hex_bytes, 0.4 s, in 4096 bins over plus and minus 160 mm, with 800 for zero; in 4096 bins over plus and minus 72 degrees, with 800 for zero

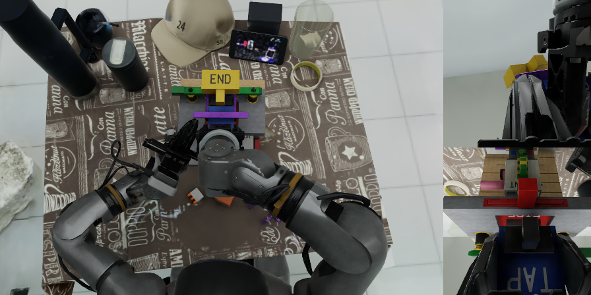R -12 592 203, 1 80 60, -100 0 1, 44. L -59 549 197, 47 -74 47, 87 31 -38, 0. Camera 873, -2 96 27, 100 2 0

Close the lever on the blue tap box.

7F47FA7FB8018007FAFFF7D07D881F80C7F6800FFF
